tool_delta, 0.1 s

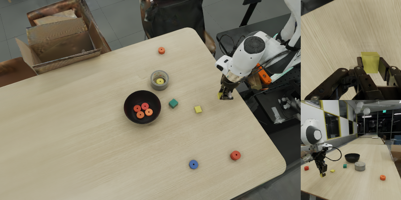R 332 901 488, -2 100 -1, -2 -1 -100, 28. Camera 958, -1 89 46, 100 1 0

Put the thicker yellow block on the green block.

R457505480500502482472
